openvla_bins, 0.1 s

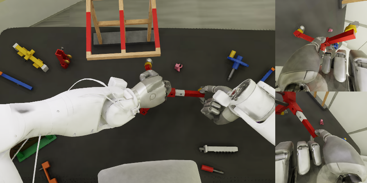R 217 8 941, -68 -41 61, 2 -84 -53, 11, tips -44 -82 193, -43 -99 194, -28 -73 100, -8 -77 94, 10 -85 84. L 62 -25 916, 15 -41 90, 89 -35 -30, 19, tips -47 79 192, -46 107 191, -28 77 99, -7 79 94, 11 85 83. Camera 1015, 0 -32 -95

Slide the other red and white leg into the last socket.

127 127 127 128 128 128 0 128 128 128 128 128 128 128 128 128 128 128 128 128 128 128 128 128 128 128 128 128 0 128 128 128 128 128 128 128 128 128 128 128 128 128 128 128
